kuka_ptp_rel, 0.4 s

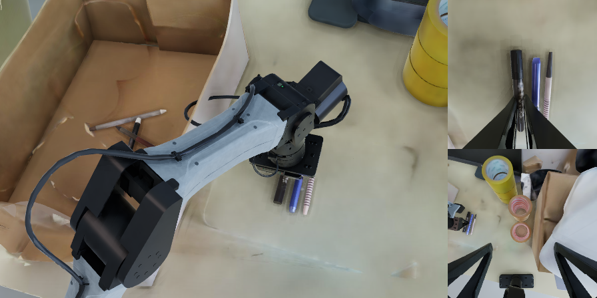R joints -13 76 99 -84 -7 -11, 274 -352 310, 50 1 -87, 0 -100 -1, 98. L joints -42 132 107 -60 -3 -29, 350 4 15, 9 -2 -100, -23 -97 0, 14. Camera 0 -1 855, 41 12 -90, 5 -99 -11

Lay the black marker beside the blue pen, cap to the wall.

R: GRIP(98.2)
L: PTP_REL {A1 0.01, A2 -0.10, A3 0.52, A4 -0.48, A5 0.08, A6 -0.13}
L: GRIP(28.5)
